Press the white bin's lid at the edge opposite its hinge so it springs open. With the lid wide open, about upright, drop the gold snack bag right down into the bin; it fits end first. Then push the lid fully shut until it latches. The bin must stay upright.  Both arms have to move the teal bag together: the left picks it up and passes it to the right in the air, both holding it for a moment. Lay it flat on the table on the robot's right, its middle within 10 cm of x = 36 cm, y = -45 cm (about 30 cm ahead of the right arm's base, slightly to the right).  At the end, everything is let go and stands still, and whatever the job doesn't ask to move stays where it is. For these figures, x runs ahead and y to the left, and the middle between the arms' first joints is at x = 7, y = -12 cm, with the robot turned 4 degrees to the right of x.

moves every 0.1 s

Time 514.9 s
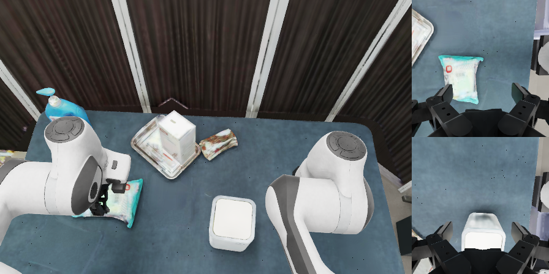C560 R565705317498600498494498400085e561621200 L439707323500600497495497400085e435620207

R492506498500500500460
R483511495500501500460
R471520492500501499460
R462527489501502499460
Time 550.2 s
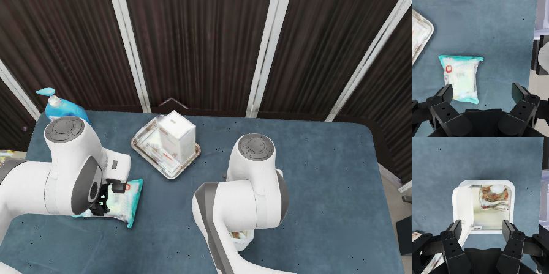C560 R529716322499600498486498401060e549618210 L439707323500600497495497400085e435620207

R502524527496499500500
R498529504497499500500
R497523496
R495516481
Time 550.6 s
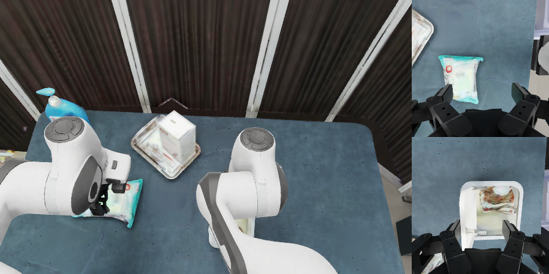C560 R529722324498600493486493401060e550615218 L439707323500600497495497400085e435620207

R493510470
R493507470
R495509465503500498500
R497512461503500498500
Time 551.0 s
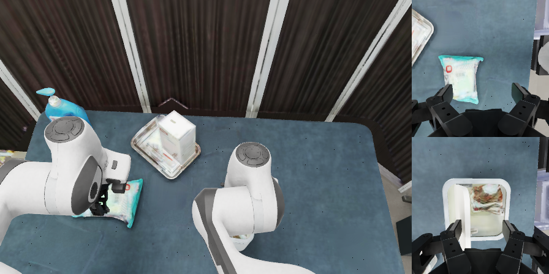C560 R527725315498600492488492401060e550617211 L439707323500600497495497400085e435620207

R498511470503501498500
R499516470503501498500
R499520471503502498500
R498525472503502499500
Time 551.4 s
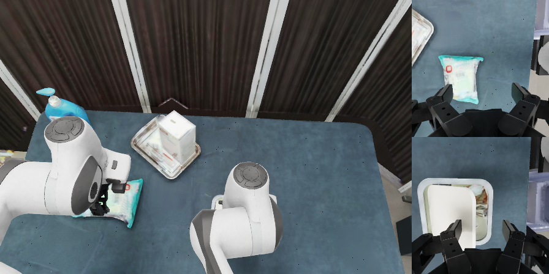C560 R526728307498600492489492401060e551620204 L439707323500600497495497400085e435620207

R498529475503502498500
R499528483503502498500
R500527490503503498500
R500523495502503498500
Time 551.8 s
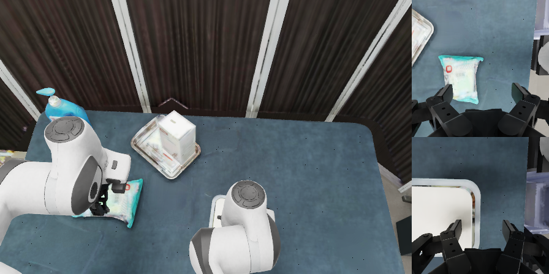C560 R525736300498600493489493401060e552621200 L439707323500600497495497400085e435620207

R499521498502503498500
R498521500501503499500
R498521501
R498518502e492494515
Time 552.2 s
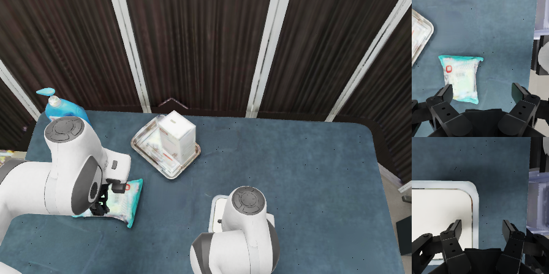C560 R526740299498600494488494401060e552621201 L439707323500600497495497400085e435620207

R497514502e492495513
R498504501
R498494501
R498479499
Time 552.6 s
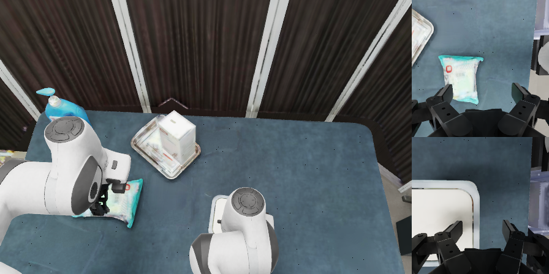C560 R525741299498600495488495401060e552621201 L439707323500600497495497400085e435620207

R498464497
R498453495
R499448494
R501455495502501497500
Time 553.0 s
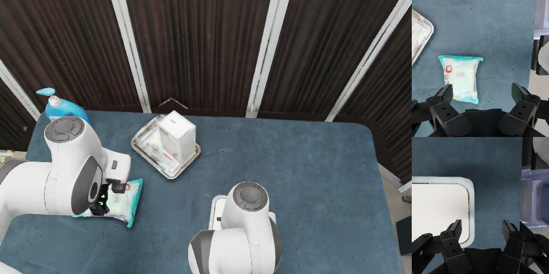C560 R524730298496600494488493401060e553625193 L439707323500600497495497400085e435620207

R502463495502501497500
R503477496501501496500
R503487498500502496500
R503493499499502497500
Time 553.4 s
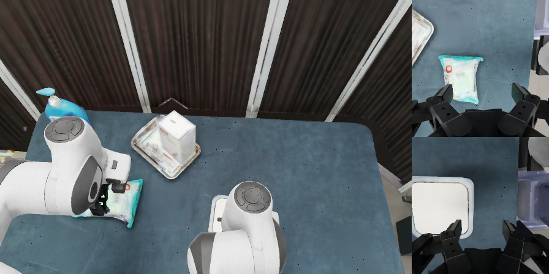C560 R524723297497600496489495401060e553629186 L439707323500600497495497400085e435620207

R502496500499502497500
R502496500499502497500
R502496500499502497500
R500496500499502497500
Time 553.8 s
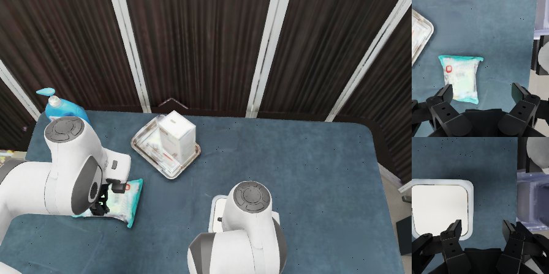C560 R525723296498600495488495401060e553629186 L439707323500600497495497400085e435620207

R499497501
R498499501
hold
hold
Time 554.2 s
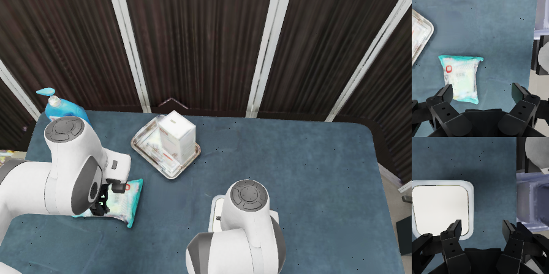C560 R525722297500600495487495401060e553629187 L439707323500600497495497400085e435620207

hold
hold
hold
hold
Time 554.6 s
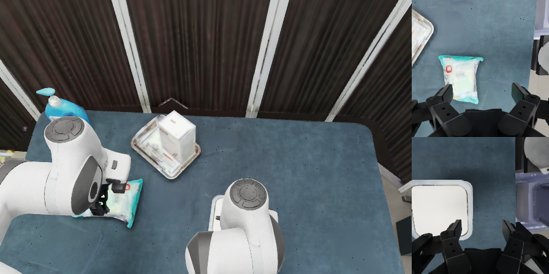C560 R524722296500600494487494401060e553628188 L439707323500600497495497400085e435620207

hold
hold
R500499503501497502506 L496504502500497498500
R499498506501494505506 L491508504499493496500
R498497511501489509500 L482515508499487493500
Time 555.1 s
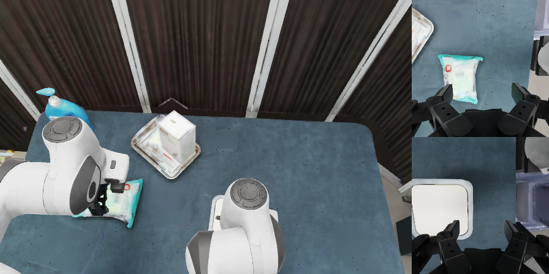C560 R524722297499600494489494401066e554628188 L438707323501600496498496400085e435620207

R497496515501484512500 L476522513498482490500
R495497520502480515500 L471529518497478488500
R493497522503478517500 L469532521496475487500
R491497523503478519500 L468534523495474487500
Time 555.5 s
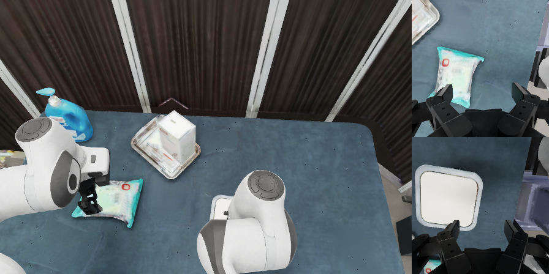C560 R525720300490599494504494400066e556626191 L431713325511599495515493401085e436618212

R490497523504477520500 L468533524494474487500
R489497523505477520500 L467531526493474488500
R489497524506477519500 L465530528492474488500
R489496524507478519500 L464530529491475488500
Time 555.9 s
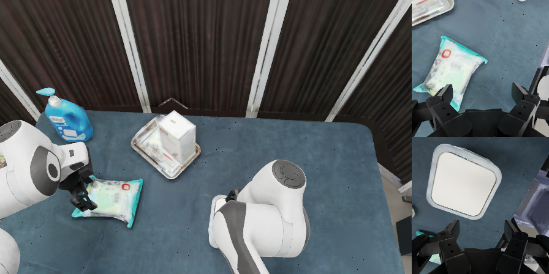C560 R523719306473596493529501404066e561621199 L421723329528596492540481410085e433614228

R489496525508478519500 L463531530490475489500
R490495525510479520500 L462532530489475489500
R490495525510479520500 L461532529488476489500
R491495525511480519500 L461532528487476489500
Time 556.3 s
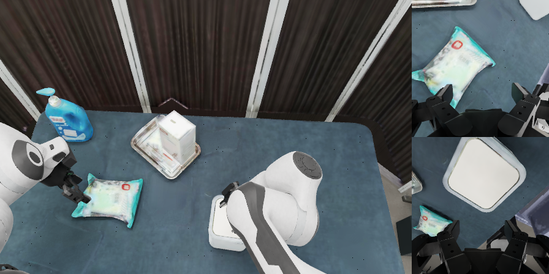C560 R521717312458590492547514413066e565618206 L412731334541591493558468425085e430613245

R491495526512480519500 L462532526485477488500
R491495527514481519500 L462532526484478488500
R491496527514481519500 L462532526483479488500
R492496527515482519500 L462532526482479488500
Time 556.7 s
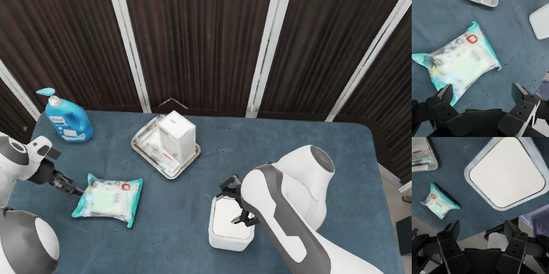C560 R519715317444583492558532425066e569616213 L402739339553584491568451445085e425617264

R492496527516483518500 L463532525482480488500
R492495527517483518500 L465531524481480488500
R493494527517484518500 L468529522481481488500
R493494527517484518500 L472527521481482489500
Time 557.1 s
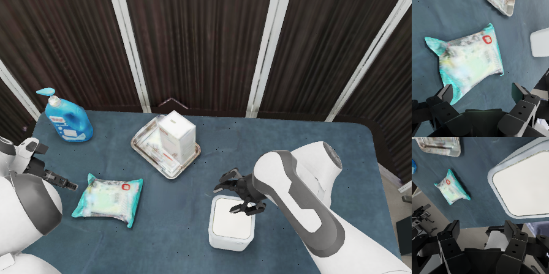C560 R518714324433574494562551441066e570614221 L394747343565575489570435469085e419625281

R493493526518484519500 L474525519481483489500
R493493525518485519500 L477532519486488492500
R493493524517486518500 L479537518491493495500
R495494519514489514500 L484533516495496497500
